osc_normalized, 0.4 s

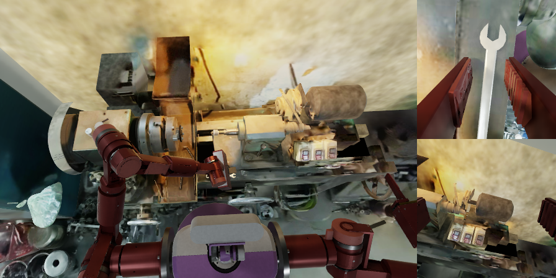R 175 -483 522, 94 2 -33, 11 -97 23, 92. L 320 -60 8, 4 -27 -96, -100 -8 -2, 26. Camera 62 32 1105, 38 -1 -92, -5 -100 -1

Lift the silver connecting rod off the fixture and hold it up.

[0.042, 0.042, -0.015, 0.031, 0.019, -0.012, -1.00, 0.002, 0.018, 0.062, 0.000, 0.000, 0.008, 0.27]
